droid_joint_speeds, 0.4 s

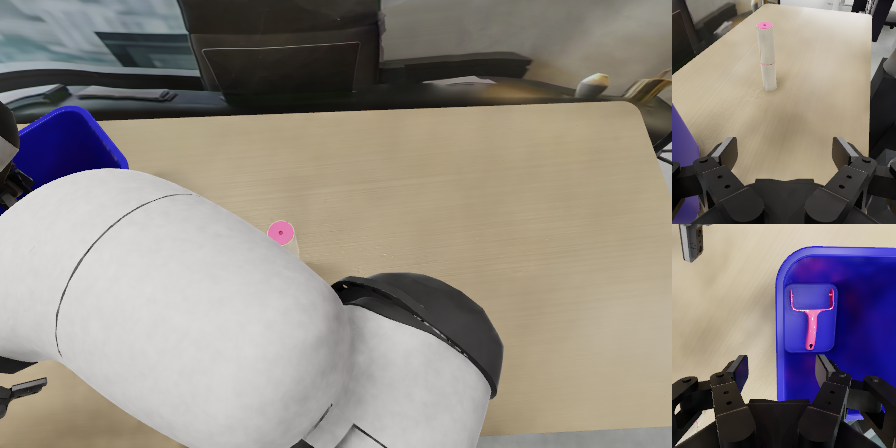R joints 43 29 14 -74 -8 107 -117, 440 356 319, 6 5 -100, 77 63 8, 60. L joints 50 -17 11 -152 -37 93 101, 256 363 241, 29 -77 -57, -94 -35 0, 85. Camera 174 -38 862, 37 -1 -93, -3 -100 0

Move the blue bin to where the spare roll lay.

done
